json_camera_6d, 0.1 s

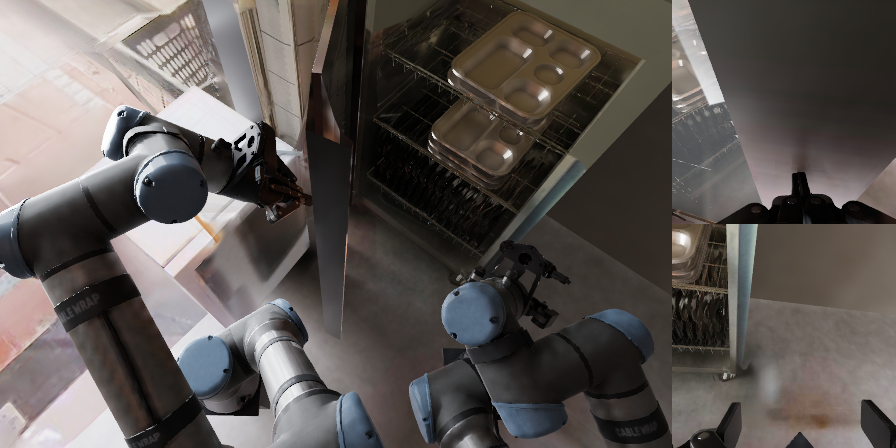R 347 128 760, 57 5 82, 70 49 -52, 87. L -50 -42 714, 73 24 65, 12 88 -46, 1. Camera 994, 0 -47 -88
{"right": {"position": [0.347, 0.128, 0.760], "rotation": [0.426, -0.870, -0.248, 0.701, 0.490, -0.518], "gripper": 0.087}, "left": {"position": [-0.050, -0.042, 0.714], "rotation": [0.678, -0.412, -0.609, 0.121, 0.879, -0.461], "gripper": 0.001}}

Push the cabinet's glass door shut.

{"right": {"position": [0.347, 0.129, 0.760], "rotation": [0.427, -0.870, -0.248, 0.701, 0.491, -0.517], "gripper": 0.088}, "left": {"position": [0.038, -0.031, 0.707], "rotation": [0.653, -0.481, -0.585, 0.232, 0.862, -0.451], "gripper": 0.000}}
